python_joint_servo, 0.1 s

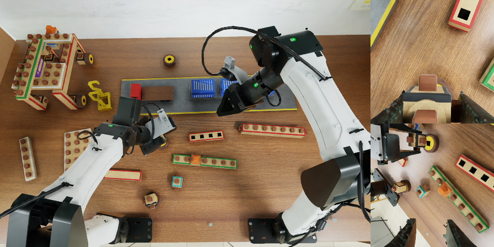R joints 13 109 107 -91 -38 -17, 311 -63 231, -18 59 -79, 43 -67 -60, 26. L joints -11 85 46 -30 23 49, 288 126 76, 25 -45 -86, -89 -45 -3, 42. Camera 60 36 785, 36 1 -93, 0 -100 -1
right.servo_j([0.235, 1.903, 1.874, -1.580, -0.670, -0.291])
right.gripper.move(0.026)
left.servo_j([-0.199, 1.475, 0.796, -0.521, 0.403, 0.847])
left.gripper.move(0.042)

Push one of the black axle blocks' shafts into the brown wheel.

left.servo_j([-0.190, 1.474, 0.779, -0.522, 0.411, 0.861])
left.gripper.move(0.000)
